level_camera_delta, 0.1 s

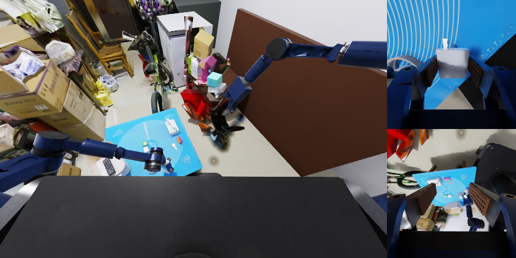R 157 506 457, -39 92 -1, 25 10 -96, 58. L -180 898 237, -1 100 -1, 86 0 -51, 48. Base. Camera 947, 1 84 54, 100 -1 0

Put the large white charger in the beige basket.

R500500500500500500501 L478459505496489495456 B500500500
